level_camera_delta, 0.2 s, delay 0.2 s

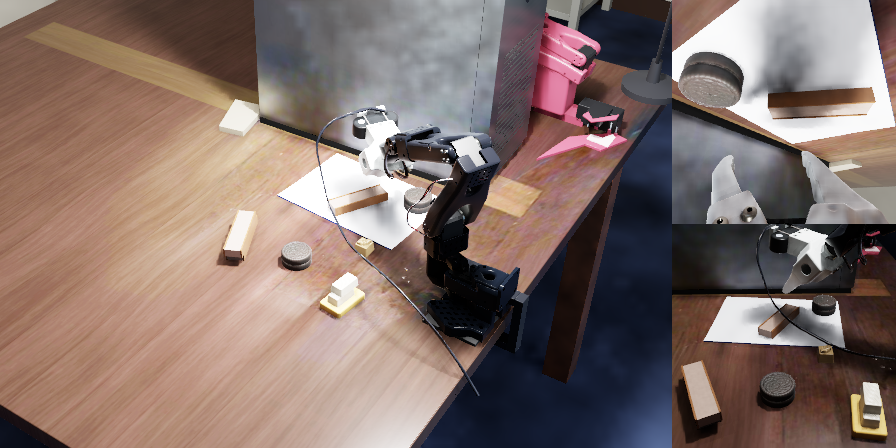R 65 770 1118, -21 74 64, -94 2 -33, 50. Camera 833, 0 62 79, 100 0 0

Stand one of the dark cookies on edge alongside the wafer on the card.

R531496484518508507505
